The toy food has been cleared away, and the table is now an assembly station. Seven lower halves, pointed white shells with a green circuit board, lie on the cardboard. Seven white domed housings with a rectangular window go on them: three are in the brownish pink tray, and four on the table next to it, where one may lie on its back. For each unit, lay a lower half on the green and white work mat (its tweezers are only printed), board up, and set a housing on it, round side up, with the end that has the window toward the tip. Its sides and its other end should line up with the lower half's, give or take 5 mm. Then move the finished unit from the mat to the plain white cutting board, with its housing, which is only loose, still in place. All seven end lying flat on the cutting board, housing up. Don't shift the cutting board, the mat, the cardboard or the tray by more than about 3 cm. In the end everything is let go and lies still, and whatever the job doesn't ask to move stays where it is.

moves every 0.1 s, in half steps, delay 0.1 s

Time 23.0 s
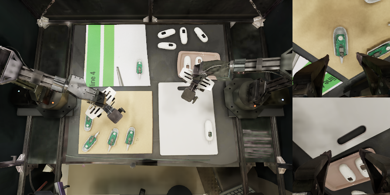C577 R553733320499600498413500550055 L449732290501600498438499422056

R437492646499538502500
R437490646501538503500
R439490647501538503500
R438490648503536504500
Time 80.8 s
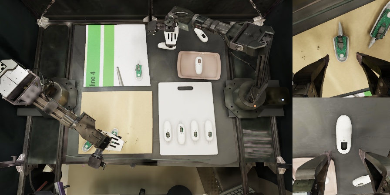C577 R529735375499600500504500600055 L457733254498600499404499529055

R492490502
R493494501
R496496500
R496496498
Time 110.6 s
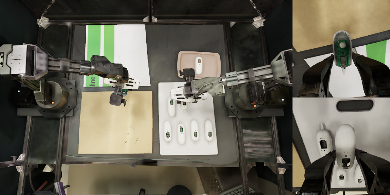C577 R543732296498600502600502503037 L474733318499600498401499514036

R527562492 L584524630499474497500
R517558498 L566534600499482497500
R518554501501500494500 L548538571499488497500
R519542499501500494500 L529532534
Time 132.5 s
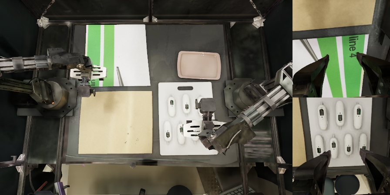C577 R548698268502593536600497503057 L437726323500600498400500498056

hold
hold
hold
hold
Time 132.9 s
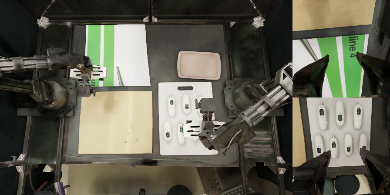C577 R548698268502593536600497503057 L437726323500600498400500498056

hold
hold
hold
hold
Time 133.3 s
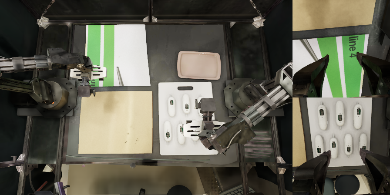C577 R548698268501593536600497503057 L437726323500600498400500498056

done
